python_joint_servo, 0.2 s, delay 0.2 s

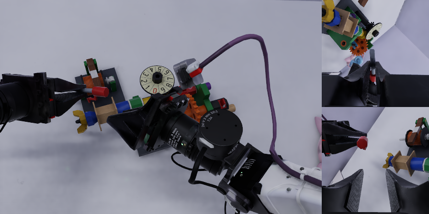R joints 49 86 34 47 -3 40, 261 50 188, 61 79 -9, 57 -51 -64, 37. L joints -17 66 47 -23 16 -105, 302 132 203, 60 -47 -64, 74 3 67, 7. Camera 3 12 706, 47 -5 -88, -1 -100 5
right.servo_j([0.858, 1.502, 0.591, 0.825, -0.048, 0.695])
right.gripper.move(0.037)
left.servo_j([-0.298, 1.154, 0.826, -0.406, 0.283, -1.827])
left.gripper.move(0.007)

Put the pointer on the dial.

right.servo_j([0.865, 1.499, 0.629, 0.864, -0.010, 0.699])
right.gripper.move(0.038)
left.servo_j([-0.298, 1.154, 0.826, -0.406, 0.279, -1.827])
left.gripper.move(0.000)
